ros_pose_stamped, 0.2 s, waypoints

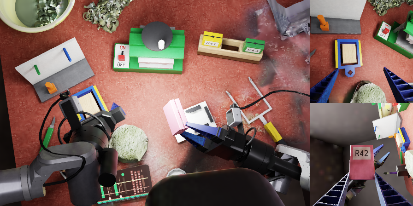R 284 -59 168, 51 83 24, -11 33 -94, 54. L 362 163 108, 64 -3 -77, 28 -92 27, 101. Camera 133 36 1120, 23 -3 -97, -12 -99 0
right_pose: {position: {x: 0.2840, y: -0.0588, z: 0.1682}, orientation: {x: -0.566, y: 0.245, z: -0.110, w: 0.779}}
right_gripper: {position: 0.0538}
left_pose: {position: {x: 0.3620, y: 0.1628, z: 0.1078}, orientation: {x: 0.922, y: 0.182, z: 0.331, w: 0.082}}
left_gripper: {position: 0.1005}

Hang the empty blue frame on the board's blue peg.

right_gripper: {position: 0.0133}
left_pose: {position: {x: 0.3733, y: 0.1783, z: 0.0698}, orientation: {x: 0.919, y: 0.172, z: 0.354, w: -0.026}}
left_gripper: {position: 0.1033}
